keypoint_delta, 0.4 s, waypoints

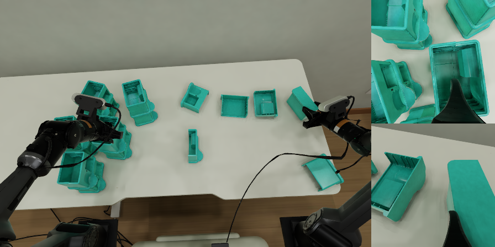R 431 770 397, -38 46 80, 91 2 42, 42. L -279 644 274, 3 90 44, 97 7 -21, 41. Camera 852, -4 91 40, 100 4 0

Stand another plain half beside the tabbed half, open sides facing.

R413416457586523526512522481 L541501415539430570585396599
